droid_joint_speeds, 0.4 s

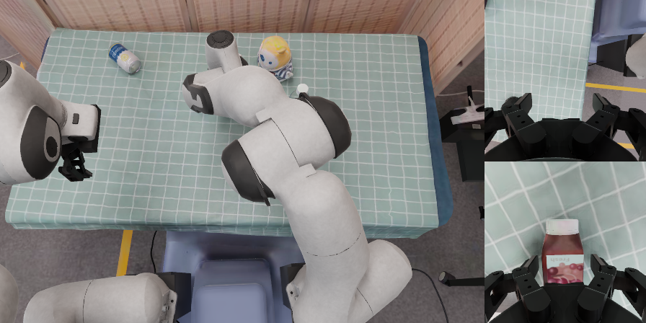R joints 31 41 -11 -103 12 142 87, 605 -20 29, -1 0 -100, -88 48 1, 72. L joints 3 -41 4 -152 3 111 52, 328 298 330, 0 -1 -100, -100 2 0, 85. Camera 39 -48 1071, 32 -1 -95, -6 -100 -1

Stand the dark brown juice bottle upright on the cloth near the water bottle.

[0.00, 0.01, 0.00, 0.00, 0.00, 0.01, 0.00, 0.15, 0.00, 0.00, 0.00, 0.00, 0.00, 0.00, 0.00, 0.00]
